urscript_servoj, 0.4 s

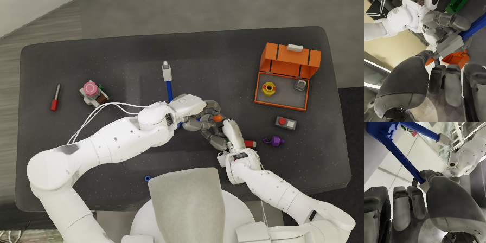R joints 12 -45 40 104 -76 -44 10, 422 -70 139, 47 88 -9, -88 47 -2, 14, tips -45 -87 192, -42 -106 191, -23 -77 97, -4 -81 91, 15 -88 82. L joints 91 -33 -15 99 -60 -5 -7, 404 -111 213, -26 -67 -70, 92 -39 2, 11, tips -40 87 193, -39 106 192, -21 75 100, -1 76 94, 18 83 84. Camera 75 26 1538, 24 -2 -97, -10 -100 0
servoj([0.2161, -0.7877, 0.6916, 1.8187, -1.3201, -0.7649, 0.1715]) # right
rq_move(218) # right
set_thumb([-0.045, -0.087, 0.192]) # right
set_index([-0.042, -0.106, 0.191]) # right
set_middle([-0.023, -0.077, 0.097]) # right
set_ring([-0.004, -0.081, 0.091]) # right
set_little([0.015, -0.088, 0.082]) # right
servoj([1.5951, -0.5700, -0.2659, 1.7326, -1.0388, -0.0798, -0.1140]) # left
rq_move(226) # left
set_thumb([-0.040, 0.087, 0.193]) # left
set_index([-0.039, 0.106, 0.192]) # left
set_middle([-0.021, 0.075, 0.100]) # left
set_ring([-0.001, 0.076, 0.094]) # left
set_little([0.018, 0.083, 0.084]) # left

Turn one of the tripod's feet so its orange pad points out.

rq_move(255) # right
set_thumb([-0.045, -0.086, 0.192]) # right
set_index([-0.042, -0.105, 0.191]) # right
servoj([1.5863, -0.5749, -0.2748, 1.7222, -1.0491, -0.0810, -0.1003]) # left
rq_move(255) # left
